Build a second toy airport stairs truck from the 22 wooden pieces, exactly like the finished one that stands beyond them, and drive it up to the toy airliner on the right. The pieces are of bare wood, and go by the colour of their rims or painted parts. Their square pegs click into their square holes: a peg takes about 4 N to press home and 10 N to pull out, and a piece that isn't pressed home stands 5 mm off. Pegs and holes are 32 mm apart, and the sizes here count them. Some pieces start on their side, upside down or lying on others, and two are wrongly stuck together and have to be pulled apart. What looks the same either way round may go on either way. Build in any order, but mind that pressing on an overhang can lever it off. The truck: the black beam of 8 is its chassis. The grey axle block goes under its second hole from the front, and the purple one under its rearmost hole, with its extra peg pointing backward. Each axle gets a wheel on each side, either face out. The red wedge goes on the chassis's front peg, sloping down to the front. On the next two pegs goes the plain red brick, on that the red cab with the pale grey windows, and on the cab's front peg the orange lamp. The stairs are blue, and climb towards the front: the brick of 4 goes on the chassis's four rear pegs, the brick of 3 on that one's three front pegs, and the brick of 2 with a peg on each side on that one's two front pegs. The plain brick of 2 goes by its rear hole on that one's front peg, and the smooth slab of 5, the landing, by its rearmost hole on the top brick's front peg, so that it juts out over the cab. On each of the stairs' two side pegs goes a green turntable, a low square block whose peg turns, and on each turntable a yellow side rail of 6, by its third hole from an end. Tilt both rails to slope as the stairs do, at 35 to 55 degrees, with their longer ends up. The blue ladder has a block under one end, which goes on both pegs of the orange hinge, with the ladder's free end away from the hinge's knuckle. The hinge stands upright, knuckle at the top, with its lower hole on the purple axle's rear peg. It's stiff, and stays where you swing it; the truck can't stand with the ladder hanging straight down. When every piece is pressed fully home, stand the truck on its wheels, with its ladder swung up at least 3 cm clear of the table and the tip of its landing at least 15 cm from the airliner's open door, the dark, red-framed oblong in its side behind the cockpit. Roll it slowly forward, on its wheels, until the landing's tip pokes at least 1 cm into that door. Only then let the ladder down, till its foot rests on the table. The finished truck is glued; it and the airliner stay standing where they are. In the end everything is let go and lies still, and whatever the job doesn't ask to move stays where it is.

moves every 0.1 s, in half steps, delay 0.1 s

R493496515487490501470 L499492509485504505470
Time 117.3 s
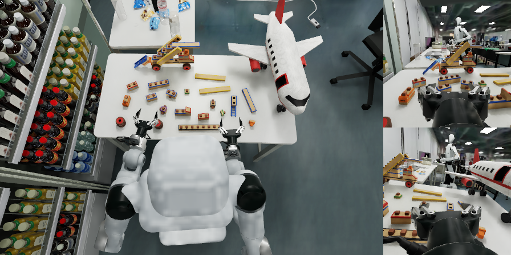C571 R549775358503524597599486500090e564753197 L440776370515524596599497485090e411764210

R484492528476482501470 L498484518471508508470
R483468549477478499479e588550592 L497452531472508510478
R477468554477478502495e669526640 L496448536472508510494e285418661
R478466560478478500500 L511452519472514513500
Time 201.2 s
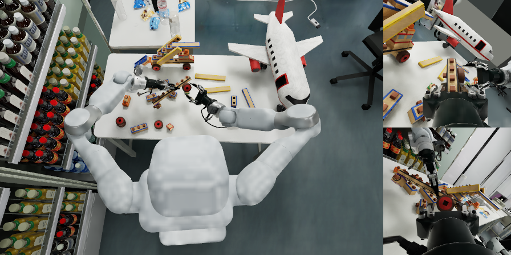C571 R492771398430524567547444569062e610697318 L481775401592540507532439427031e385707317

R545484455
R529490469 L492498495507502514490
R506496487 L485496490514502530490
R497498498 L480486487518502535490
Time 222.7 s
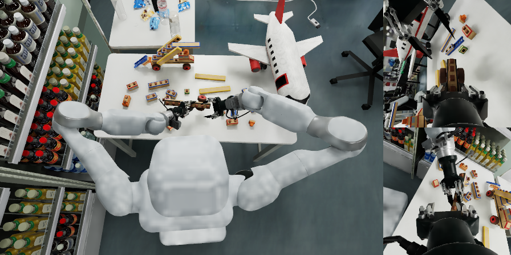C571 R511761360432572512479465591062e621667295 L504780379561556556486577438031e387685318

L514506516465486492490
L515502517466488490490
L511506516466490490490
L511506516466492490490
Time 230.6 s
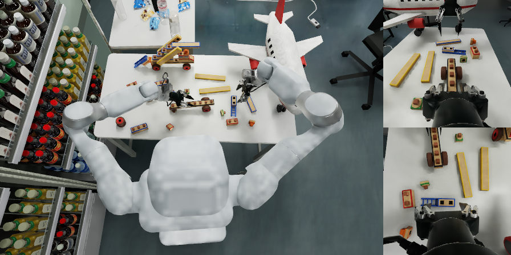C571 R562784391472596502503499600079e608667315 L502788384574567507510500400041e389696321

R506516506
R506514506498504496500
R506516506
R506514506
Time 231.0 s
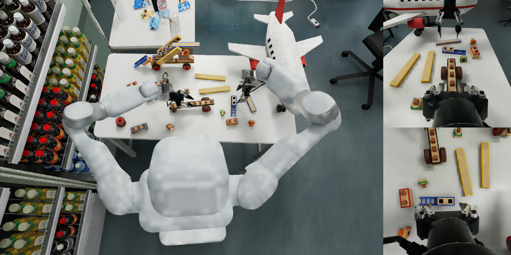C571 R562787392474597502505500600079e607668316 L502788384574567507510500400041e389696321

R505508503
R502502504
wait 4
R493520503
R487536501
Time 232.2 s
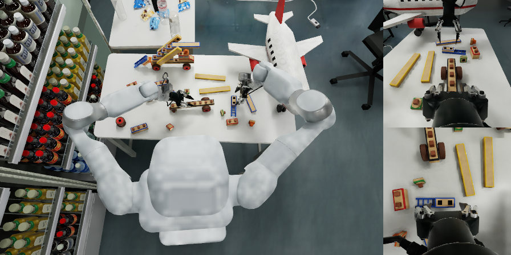C571 R561795392474597502506500600079e605672320 L502788384574567507510500400041e389696321

R494520501
R494516501
R496514500
R497514501
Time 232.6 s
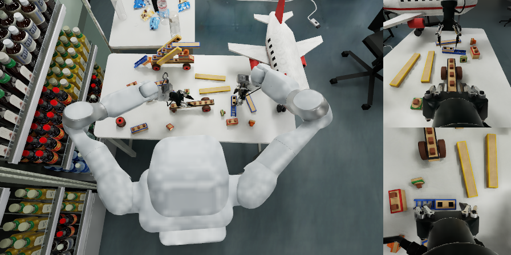C571 R560799392474597502506500600079e604674322 L502788384574567507510500400041e389696321

R496514502
R496514502
R497508501500502500460
R500502500500502500460
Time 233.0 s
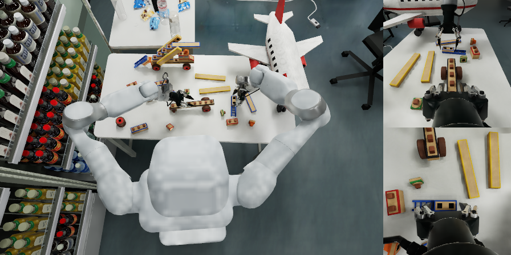C571 R559801393474597502506500600069e603675323 L502788384574567507510500400041e389696321

R500500500500500500460
R498500499500500500460
R498500499500500500460
R501500498500500500460
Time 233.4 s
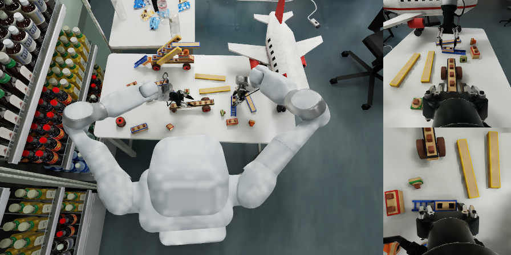C571 R559801393474597502506500600063e603674322 L502788384574567507510500400041e388695320

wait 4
R500480500504498498490 L479476499504506505500
R499462502509496497490 L456452498511512509505
R492456505518492495490 L450434508514514511500
R488464504522488492490 L456434505514518511500
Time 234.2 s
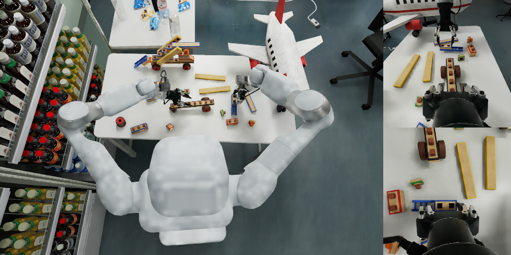C571 R559797394476597507504494600063e605672320 L497783383571570506503505400044e386691319

R481470500520488494490 L466440504514516511500
R473470504520488494490 L464440508514516511500e483470482
R470470507522488495490 L463438505512518510500e486472481
R467472507521488497490e514496483 L467436510512516508500
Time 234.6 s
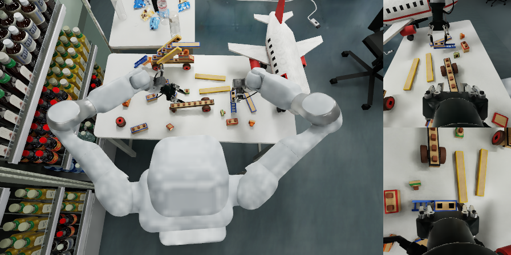C571 R556790396480596521495478597063e608668315 L489771383565576503489513401046e384682315

R469476508521488497490e515500484 L466436512513516509500
R463474514523486498490 L465434511514518511500
R462474511520486499490 L465438511512516510500
R465476511520486499490 L465438511511516509500
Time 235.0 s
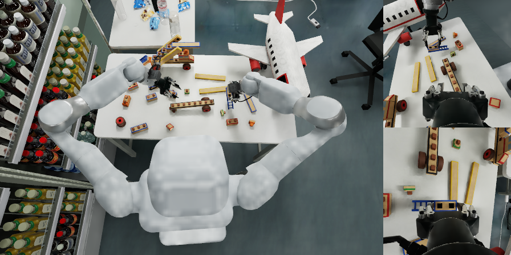C571 R548784399479591535485461591063e610666312 L482757384559581501474521406046e382674312

R463476514522484500490 L463438510512518510500
R465478511520486499490 L465438513512518510500e497484491
R458474513523484501490 L481462511511518509500e503494502
R450470518528480501490 L497484512510518506500
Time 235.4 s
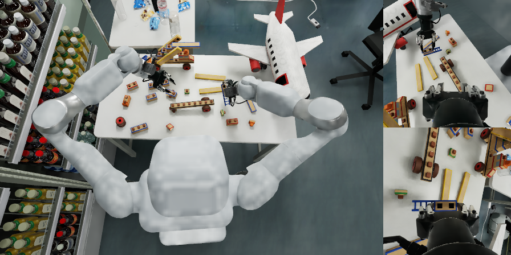C571 R541779403475584548475447581063e611666311 L475747385553585500459525412046e383670311

R444470516529476502490 L502498504505510503500
R442472513528476504490e512520496 L501496503
R444474507527476506490e513526494 L498496503
R440474504529476507490 L501496503
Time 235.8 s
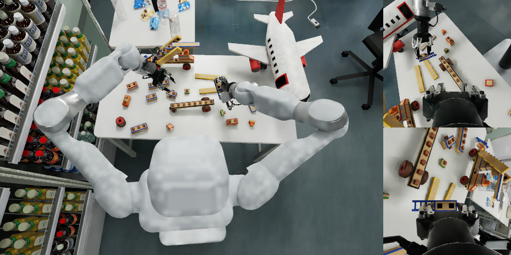C571 R530772407464571560464430561063e612668311 L475747385551586499455526415046e384670312

R439474499526474507490
R441478493523474508490
R444480490525474509490
R443484485524474511490
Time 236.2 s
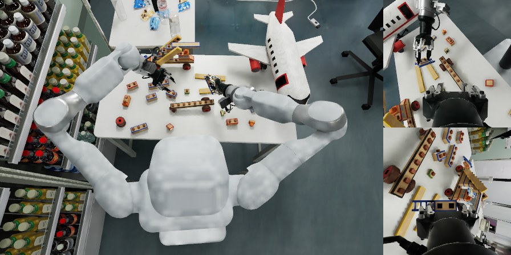C571 R517765407448555565459417537063e613672311 L475747385551586499455526415046e384670312

R446486480521474511490
R446486477521472511490e505530503
R450488475521472511490e504534505
R451488473519474515490
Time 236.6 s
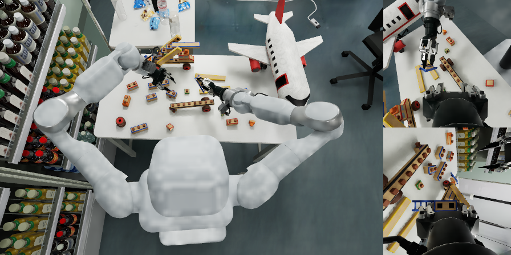C571 R506762402433541561460410517063e613676312 L475747385551586499455526415046e384670312

R451490469519472515490
R452492464517470514490
R453494465516472515490
R452492467516472515490
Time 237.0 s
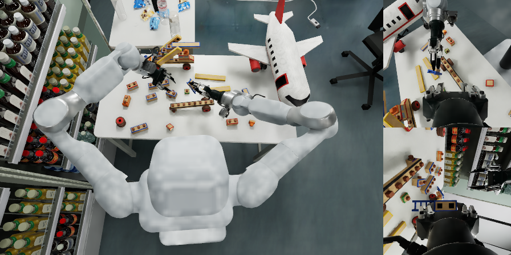C571 R495758395417525550469405496063e612681315 L475747385551586499455526415046e384670312

R471500482509484508490
R477498488507486507490e491522513
R470494481508480510490e488526516
R470496481508482510490
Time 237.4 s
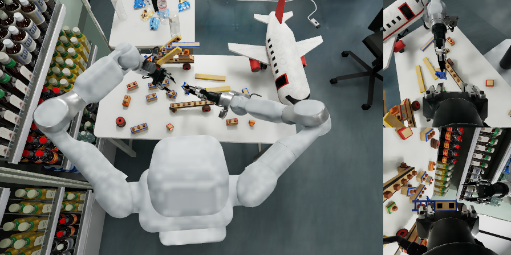C571 R488757390409514538479404484063e609685319 L475747385551586499455526415046e384670312

R484500492504490505490
R487500491502492504490
R485496490504490505490
R483500489503490507490
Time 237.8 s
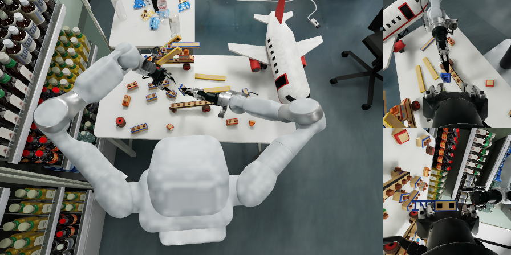C571 R484755386405508530486403479063e606688322 L475747385551586499455526415046e384670312

R487500494504492505490
R487502494502492504490
R487498494502492504490 Le504490500
R488500492502492504490 Le504490500
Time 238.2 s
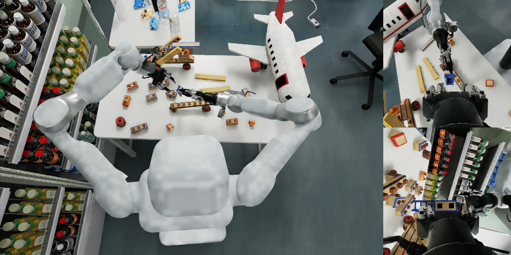C571 R481755385403504525490403476063e604690324 L475747386552586499455526415046e384670312

R492500495502494504490 L498504499
R496502500
hold
hold
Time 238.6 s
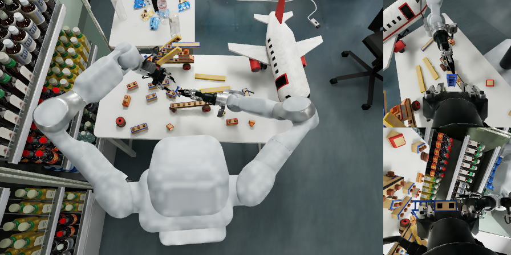C571 R480755384402502522493403475063e603691325 L475747386551586499455526415046e384669312

hold
hold
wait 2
L512516500
L521532501499502502500
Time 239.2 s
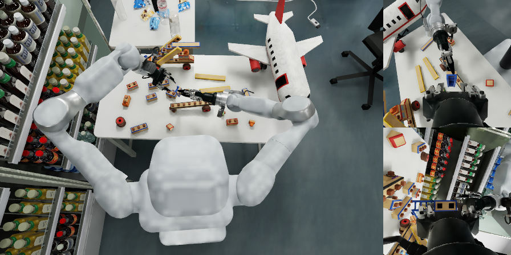C571 R480755384402502522493403475063e602691325 L476747386552586500455527415046e385669312

L514530497
L510524499
L509524504
L510528499
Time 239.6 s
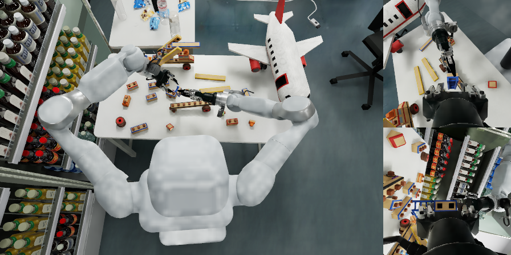C571 R480755384402502522493403475063e602691325 L479752386551586499454526415046e386670314

L508524498
L507518500
L506516499
L506516499
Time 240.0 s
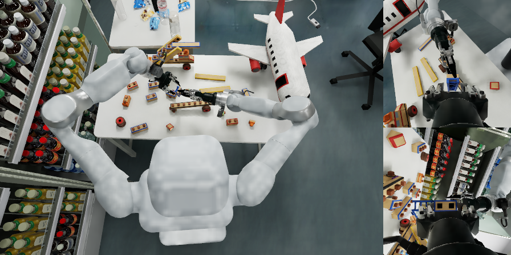C571 R480755384402502522493403475063e602691325 L481756386551586499454526415046e387671316

L506516499
L506516499
L503512499500500500460
L500506500500500500460
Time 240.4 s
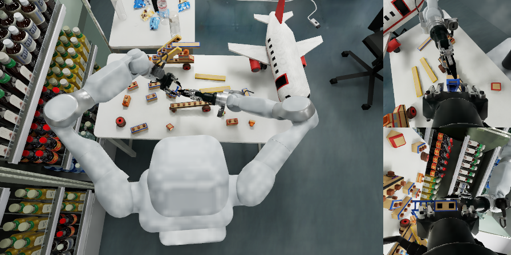C571 R480755384402502522493403475063e602691325 L483758385551586499454526415040e388672317

L497502501500500500465
L497502501500500500470
L497502501500500500470
L497502501500500500470
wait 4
R500500500500500500514
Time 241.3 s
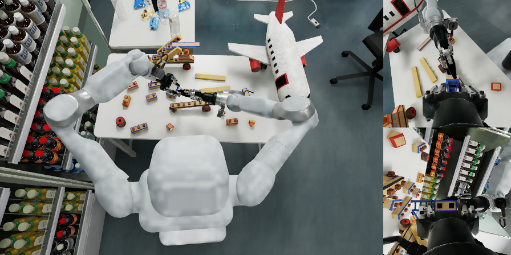C571 R480755384402502522493403475063e602691325 L483759385551586498454526415031e388672317

R500500500500500500512
R500500500500500500510
hold
hold
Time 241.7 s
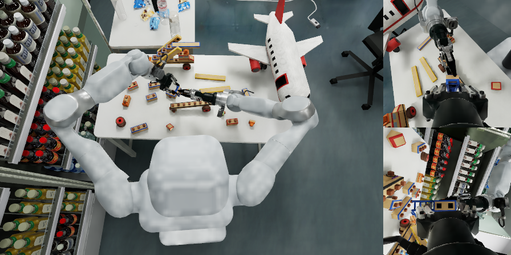C571 R480755384402502521493403475074e603691325 L482759386551586499454526415031e388672317

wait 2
R512500496
R525500495
R551500490
R567500488
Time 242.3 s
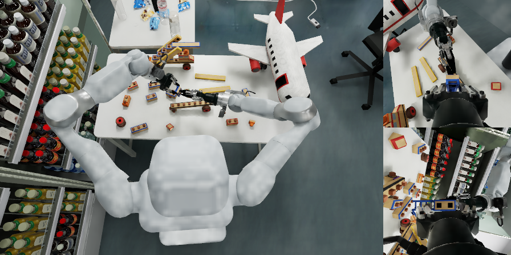C571 R484754382402502521493403475074e605690323 L482759386551586499454526415031e387672316

R545500493 L482504503515506503490
R516500498 L463510505530514505490
L446514503534516506490
L441516500534518506490
